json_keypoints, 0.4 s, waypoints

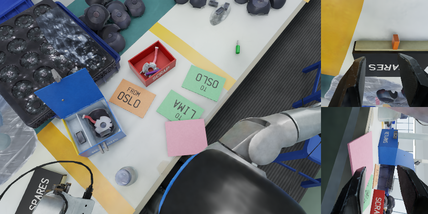R 4 -163 49, 70 68 -19, 14 13 98, 34. L 299 222 70, 32 10 -94, -32 95 -1, 34. Camera 102 10 690, 18 -25 -95, -82 -57 0
{"right": {"points": [-80.2, -245.3, 71.9, 0.6, -166.7, 22.6, 8.2, -159.7, 75.9]}, "left": {"points": [260.8, 209.3, 183.1, 290.4, 247.0, 69.8, 307.8, 196.1, 70.2]}}

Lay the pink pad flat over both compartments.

{"right": {"points": [-79.5, -244.6, 34.4, 0.6, -166.0, -16.0, 8.3, -158.6, 37.4]}, "left": {"points": [261.1, 209.5, 183.3, 290.7, 247.3, 70.1, 308.1, 196.2, 70.5]}}
